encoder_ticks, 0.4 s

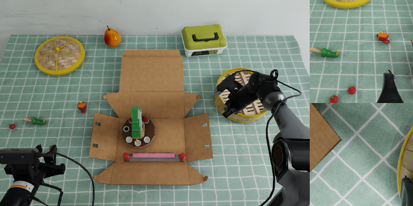R joints -3 110 -79 11 57 -53, 398 -280 63, 13 15 -98, 70 -71 -2, 8. L joints 1 24 -25 -1 35 2, 200 298 204, 85 0 -52, 0 -100 0, 35. Camera 0 -3 851, 47 0 -88, 0 -100 0
2014,3296,1150,2175,2692,1449,8,2059,2321,1764,2032,2448,2069,35

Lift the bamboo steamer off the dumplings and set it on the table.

2014,3258,1072,2164,2798,1471,0,2059,2321,1764,2032,2448,2069,36
